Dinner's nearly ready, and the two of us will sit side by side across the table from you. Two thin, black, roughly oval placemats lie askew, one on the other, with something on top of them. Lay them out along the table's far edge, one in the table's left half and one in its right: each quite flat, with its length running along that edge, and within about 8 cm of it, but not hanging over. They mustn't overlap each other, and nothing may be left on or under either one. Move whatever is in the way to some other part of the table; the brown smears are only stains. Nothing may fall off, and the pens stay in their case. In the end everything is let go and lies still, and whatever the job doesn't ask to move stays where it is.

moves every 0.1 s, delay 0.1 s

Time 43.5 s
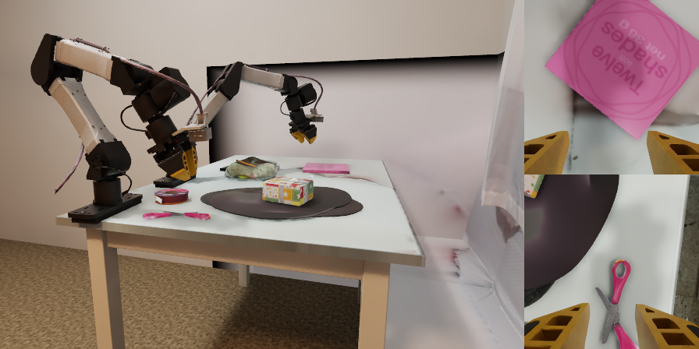C511 R460538441549587505484515402034 L551534602537591521546501411058

R515456497494487482500 L520526491498504504500
R514453498493484481500 L518529493498503503500
R512450498494482480500 L519529496
R513453496493484481500 L517522497
R514451498492481480500 L517528497
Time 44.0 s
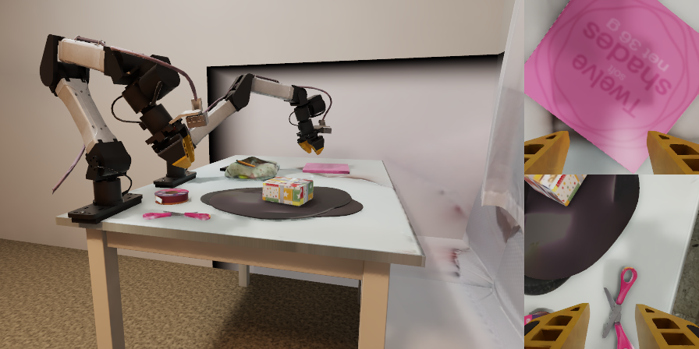C511 R460530441556581516501519402034 L558546602534592518544502410058

R512450499493478480500 L519530499
R512445498492476477500 L518527499
R512443499491474475500 L514525498
R511443500491473475500 L512520497
R511444500490472474500 L514516498
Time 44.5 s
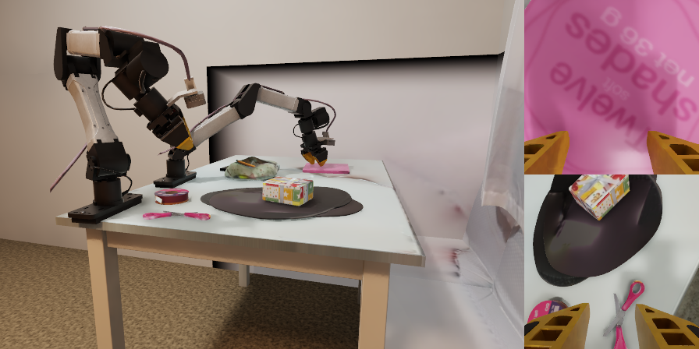C511 R460519442559573534525524406034 L561558603533593518544502410058

R511445499489472473500 L511510496
R510446498488473472500 L508509495
R510457496487480475500 L503509500
R509469495486488479500 L500508505499499501500
R507478496487494484500 L497508510
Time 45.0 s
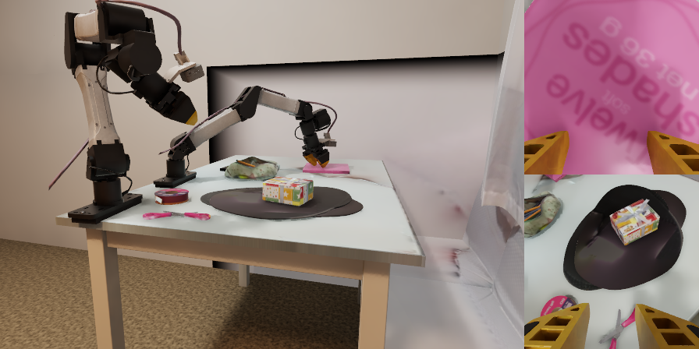C511 R461507443559561553554519418034 L564559604535592518544501410058

R505480496489497488500 L494509512499498501500
R505481495490499490500 L492508514499497501500
R504482495491499490500 L492509512499497502500
R502485497493500493500 L494509509
R502490498495500495500 L495509507
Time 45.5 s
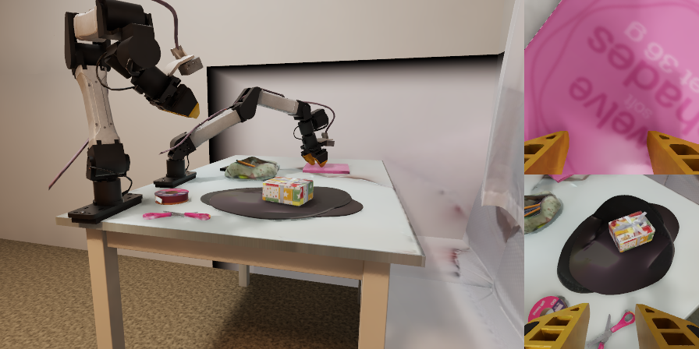C511 R462504442562559552558510419034 L562559608534592519546501411059

R502495499497500497500 L495508507499498501500
L493509509
L493509510
L493509508499498502500
L495509505
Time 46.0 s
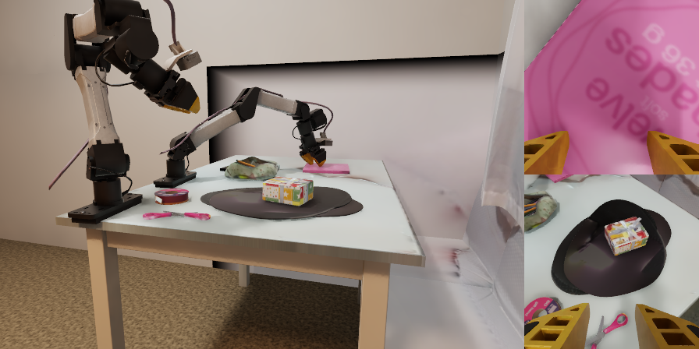C511 R463502442564559550559505419034 L561559611534592520548501412059

L497509502
L498509501
L498509501
L498509501
L497508500
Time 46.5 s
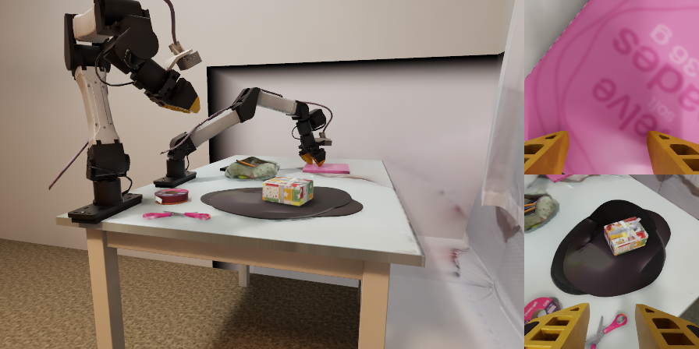C511 R463502442564559550559504419034 L561559612534592520549501413059

L497508500
L497508500
L497508500
L497508500
L498507499
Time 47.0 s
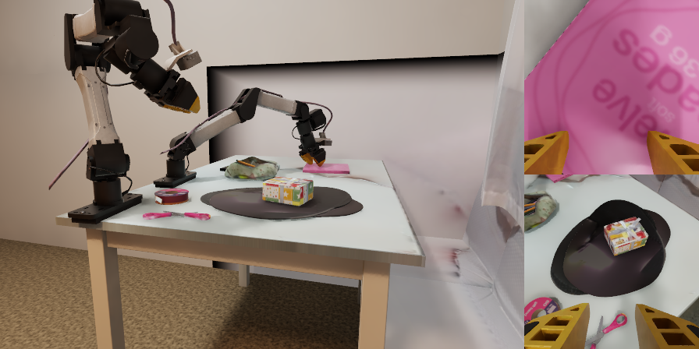C511 R463502442564559550559504419034 L561559612534592520549501413059

L498507499
L498507499
L497507499
L498507499
L497507499
L498507499
L497507499
L497511499
L497515499
L497515499
L495515497498500503500
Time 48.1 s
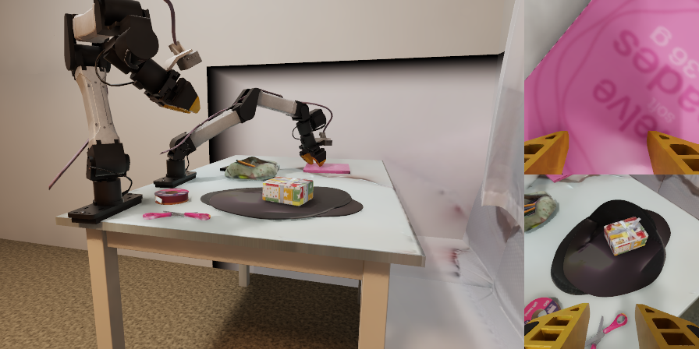C511 R463502442564559550559505419034 L562559613536591521549501413059

L492515500498499503500
L489515505498498503500
L489515504498498503500
L487515506498498504500
L485515507498498504500
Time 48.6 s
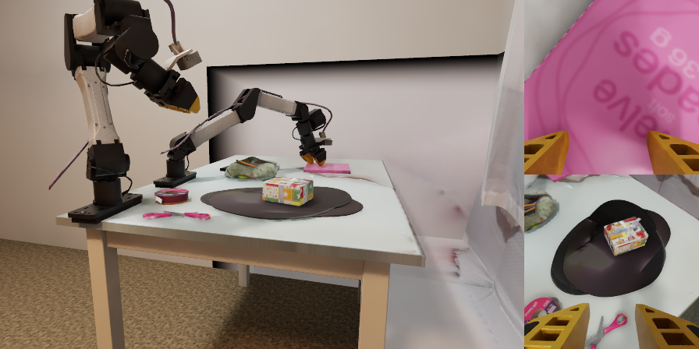C511 R463502442564559550559505419034 L562559614537590522549501413059

L484515508498497504500
L483515509497497505500
L483515509497497505500
L485514509498497504500
L487514506498498504500
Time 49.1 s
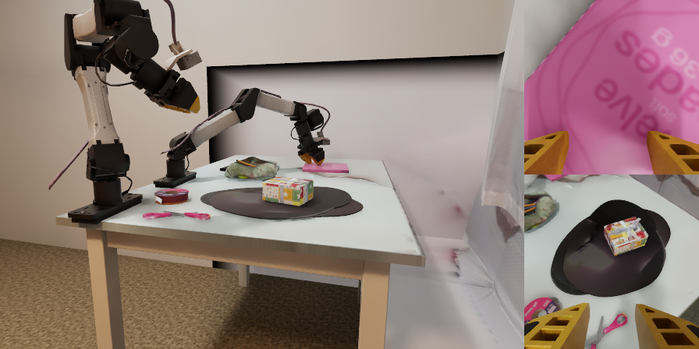C511 R463502442564559550559505419034 L560559617537590522551501414059

L488515502497498504500
L489515500497499504500
L489515500497499504500
L489515500498499504500
L489515500498499505500
L488515500497499505500
L489515500497499504500
L490514500498499504500
L490515500498499504500
L489515500497498504500
L489515499497499505500
L489515499497499505500
L490514500498499504500
L490514501498499504500
L490514500498499504500
L490515500497499504500
L487515504497498504500
L484514509498497504500
L480514515498495504500
L476515519497494505500
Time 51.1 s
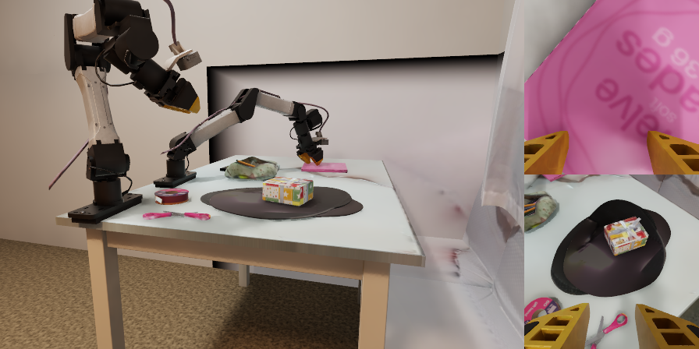C511 R463502442564559550559505419034 L559559619536590523552501415059

L473515523497493505500
L473514525498493504500
L473514525498493504500
L472515523497493504500
L471515523497493504500
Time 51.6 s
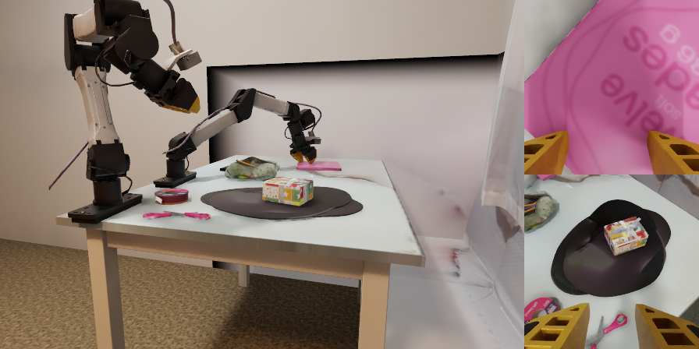C511 R463502442564559550559505419034 L553559629534590526559501419059

L471514523497492504500
L470515522497492504500
L471514522497492503500
L470515521497492504500
L469515520497492504500
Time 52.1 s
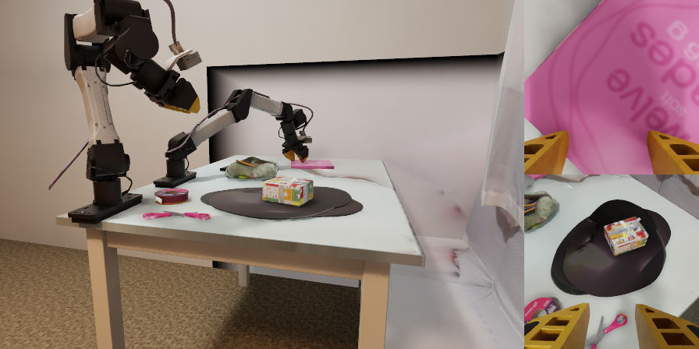C511 R463502442564559550559505419034 L545559640532590528565501424059

L469515520497492504500
L468515519497492504500
L467515519497492504500
L466515519496492504500
L466515519496492504500
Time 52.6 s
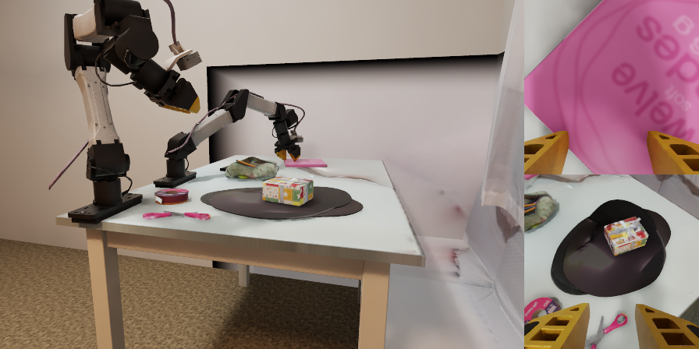C511 R463502442564559550559505419034 L536559649530590531571501430059

L466514519497492503500
L500500500500500500500
L500500500500500500500
L503500497
L503500497
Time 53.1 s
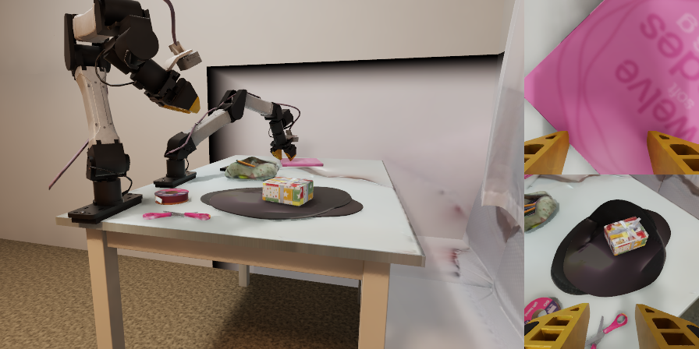C511 R463502442564559550559505419034 L533559653529590532574501432059

L504500496
L501504494499500501500
L499508493498500502500
L497512491497499503500
L495516489496499504500
L491515493496498504500
L488515496496497504500
L482515501496496504500
L477515506496494504500
L471515511496493504500
L467514515497492503500
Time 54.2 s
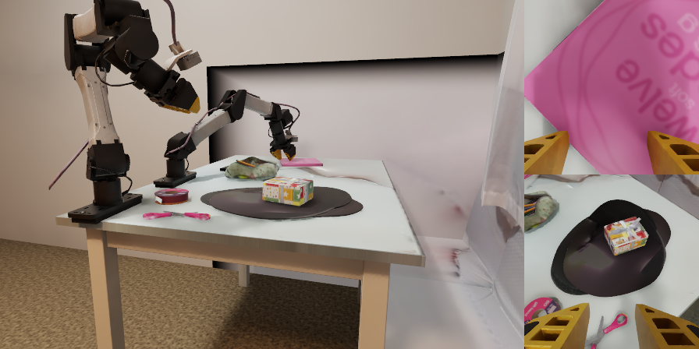C511 R463502442564559550559505419034 L531559654528590532574500433059

L466514516497492504500
L465514514498492505500
L465513514499492506500
L464514514498492507500
L463514515499492507500
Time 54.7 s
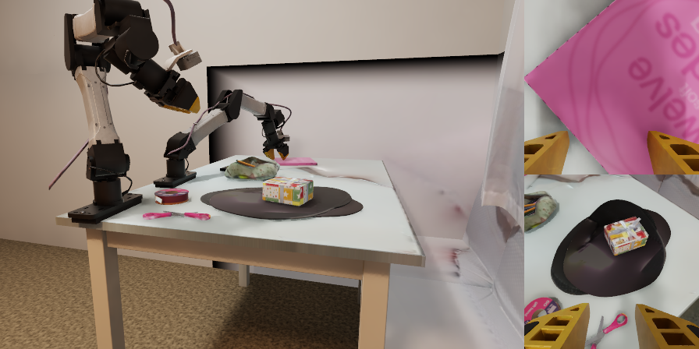C511 R463502442564559550559505419034 L524559661529590531579496439059

L463512517500492507500
L462513515499492507500
L462513514499492508500
L470513510499494507500
L472512509500494507500
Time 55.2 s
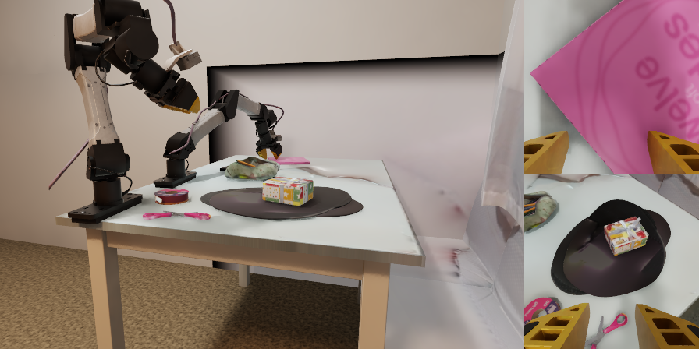C511 R463502442564559550559505419034 L515559667527590533583495445059

L473512508500494507500
L473513507499494507500
L474513505499495508500
L473513506499495508500
L475512505500495507500
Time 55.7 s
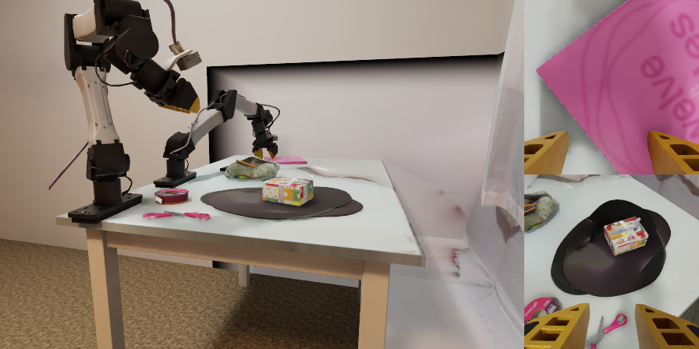C511 R463502442564559550559505419034 L511559670526591534585495448059

L476512505500495507500
L475513503499495508500
L473513504499495508500
L473513504499495508500
L476513503499495508500
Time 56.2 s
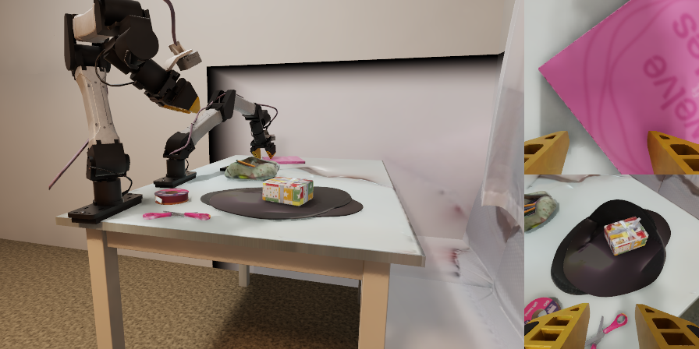C511 R463502442564559550559505419034 L509559671526590534586495449059

L478513502499496508500
L481513500499497508500
L482512501499497508500
L482512501499497508500
L483512501500497508500
L483512501500497507500
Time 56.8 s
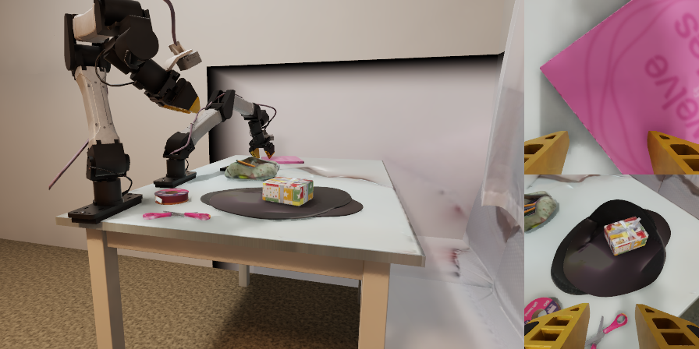C511 R463502442564559550559505419034 L507559672525591534587495450059

L484512501500497507500
L484513499499497508500
L484513499499497508500
L484512500499497507500
L484512501500497507500
L484512501500497507500
L484512500499497508500
L484513499499497508500
L484511501500497507500
L485512501500497507500
L485512500499497507500
L484513499499497507500
L485512501500497507500
L484512500499497507500
L485499501501497506500
L487485504504497504500
L489466504508497502500
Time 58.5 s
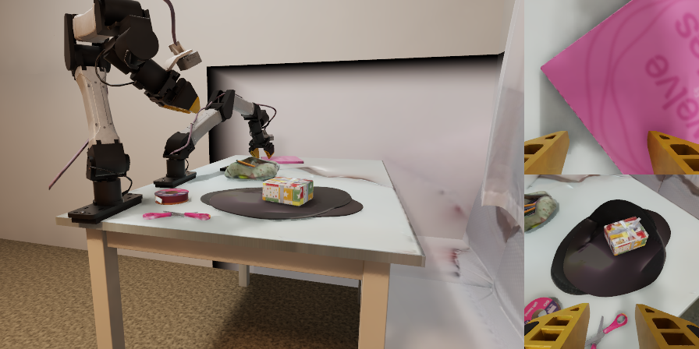C511 R463502442564559550559505419034 L507559672524591534587495451059

L491448503511497500500
L502443493509501500500
L516436484508505499500
L528430476508508497500
L529431484510508495500
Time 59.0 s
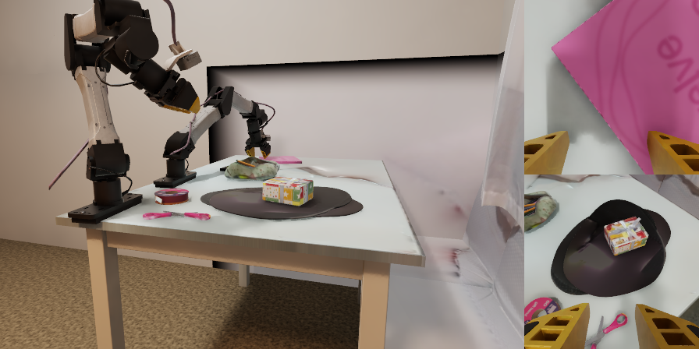C511 R463502442564559550559505419034 L501558669516593533588501453059

L527435490511507493500
L527439484509507494500
L530441474507509495500
L534438467506510495500
L533438474507509494500
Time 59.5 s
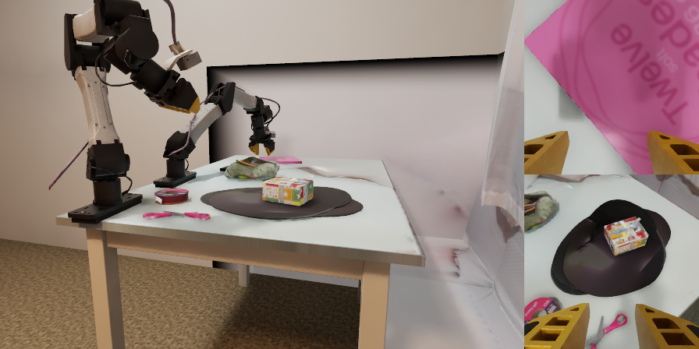C511 R463502442564559550559505419034 L507553661516594530585503447059

L527441484508507493500
L527441482508508493534
L530439475507509493534
L528438480508508492517
L535434475508509491500
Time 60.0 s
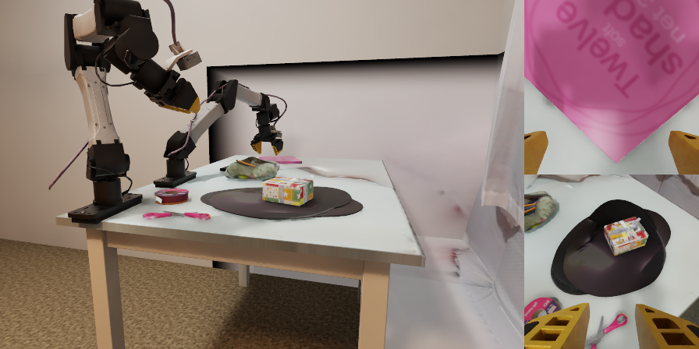C511 R463502442564559550559505419034 L512551652515596525580503441092

L528437482509507491500
L524439489509506490500
L527436483509507490500
L531435472507509491500
L531435475508509491500
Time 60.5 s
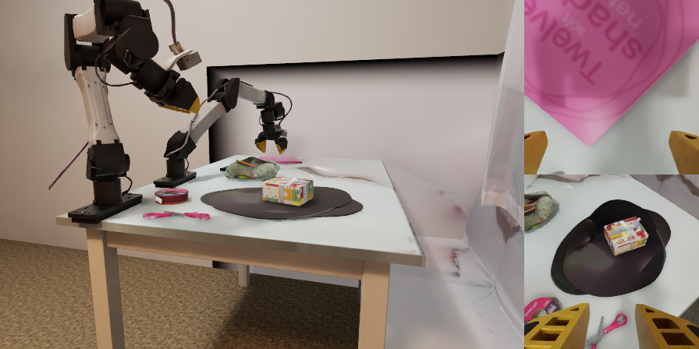C511 R463502442564559550559505419034 L516549644514597522577503436093

L528437485510507489500
L528436483509507489500
L524437485508506489500
L527437476508508490500
L533435466507510489500
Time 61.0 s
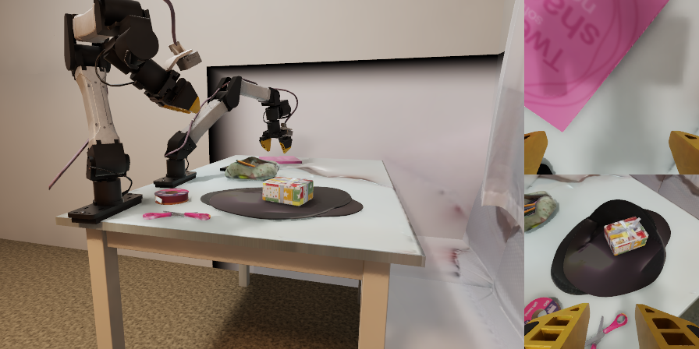C511 R463502442564559550559505419034 L521547636513597518573503431093

L529437471508509489500
L529438469507509489500
L522443476506507489500
L521447469505508490500
L523447461505510490500
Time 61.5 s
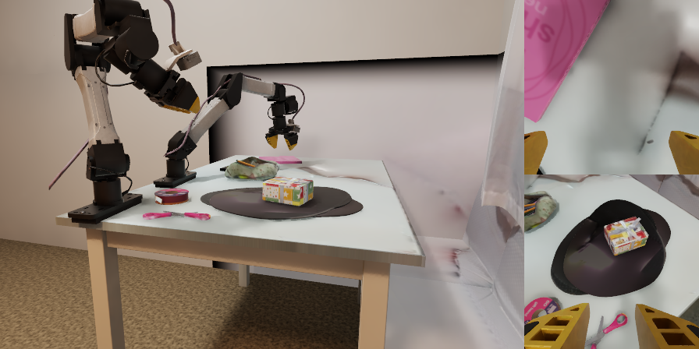C511 R463502442564559550559505419034 L527543627515597517566503425093

L525446451505512491500
L523448460505510490500
L520450460504510491500
L517454458503510491500
L516454453503511491500
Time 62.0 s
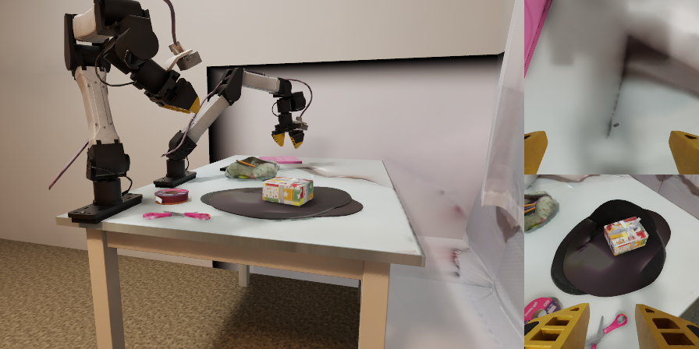C511 R463502442564559550559505419034 L532539613515598515558503418093

L516454460504510490500
L518452459504510490500
L518453457503510490500
L517455451503511490500
L514456459502509490500
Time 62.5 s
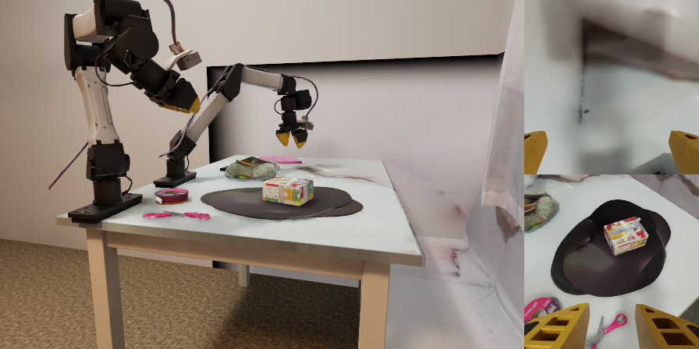C511 R463502442564559550559505419034 L535538599515598512548503413093

L514456458502509490500
L513456456502509490500
L513456451501510490500
L512456458501508490500
L510457457501508490500
